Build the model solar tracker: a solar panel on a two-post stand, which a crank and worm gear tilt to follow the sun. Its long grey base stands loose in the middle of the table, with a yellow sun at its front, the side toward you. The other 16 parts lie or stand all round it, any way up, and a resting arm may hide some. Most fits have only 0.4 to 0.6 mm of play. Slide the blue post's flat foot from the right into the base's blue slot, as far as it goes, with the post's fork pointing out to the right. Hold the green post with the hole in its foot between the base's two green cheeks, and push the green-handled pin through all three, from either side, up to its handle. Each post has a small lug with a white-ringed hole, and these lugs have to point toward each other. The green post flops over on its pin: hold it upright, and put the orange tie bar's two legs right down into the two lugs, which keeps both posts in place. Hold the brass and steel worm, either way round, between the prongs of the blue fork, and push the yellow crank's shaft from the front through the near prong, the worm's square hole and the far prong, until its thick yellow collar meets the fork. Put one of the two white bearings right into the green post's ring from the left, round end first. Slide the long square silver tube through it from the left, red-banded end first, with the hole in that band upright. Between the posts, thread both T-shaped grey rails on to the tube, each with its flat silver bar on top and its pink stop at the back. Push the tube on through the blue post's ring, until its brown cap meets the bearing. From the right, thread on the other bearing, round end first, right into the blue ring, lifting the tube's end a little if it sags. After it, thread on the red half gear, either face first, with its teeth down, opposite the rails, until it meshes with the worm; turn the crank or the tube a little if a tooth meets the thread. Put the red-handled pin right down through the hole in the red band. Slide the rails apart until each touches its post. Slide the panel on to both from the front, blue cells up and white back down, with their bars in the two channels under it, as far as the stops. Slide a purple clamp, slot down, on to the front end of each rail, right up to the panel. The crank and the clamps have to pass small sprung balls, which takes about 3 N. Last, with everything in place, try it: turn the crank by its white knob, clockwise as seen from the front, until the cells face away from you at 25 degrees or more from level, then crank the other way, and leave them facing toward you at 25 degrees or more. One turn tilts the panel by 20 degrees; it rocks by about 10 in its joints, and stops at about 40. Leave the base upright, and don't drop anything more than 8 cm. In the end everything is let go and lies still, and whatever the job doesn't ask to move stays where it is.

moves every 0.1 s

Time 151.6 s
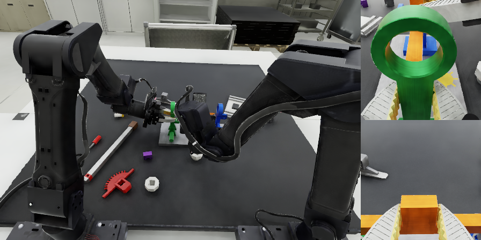C541 R518601380504525597600500496025 L501609380596526501501501400022

R500502499
hold
hold
R499504499500499500490
R498507499
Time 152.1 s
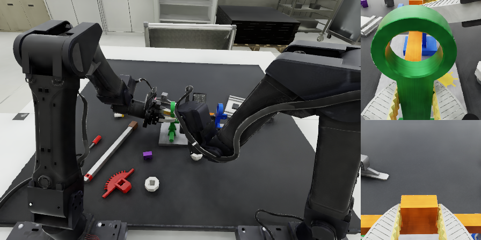C541 R518601381504524597600502496025 L501609380596526501501501400022

R499508498
R500512498
R499514497498498499490
R499515497498498498490
